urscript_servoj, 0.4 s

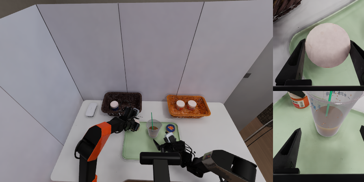R joints 53 100 -21 -60 -20 5, 283 -59 98, 80 49 -34, 52 -85 0, 90. L joints -31 112 -72 11 1 1, 395 104 58, 50 -29 -82, -51 -86 0, 63. Camera -76 57 858, 70 4 -71, 4 -100 -2
servoj([0.9168, 1.7447, -0.3702, -1.0471, -0.3553, 0.0941]) # right
rq_move(18) # right
servoj([-0.5393, 1.9528, -1.2634, 0.1934, 0.0197, 0.0218]) # left
rq_move(89) # left

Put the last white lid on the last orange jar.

rq_move(19) # right
servoj([-0.5390, 1.9553, -1.2681, 0.1989, 0.0195, 0.0167]) # left
rq_move(111) # left
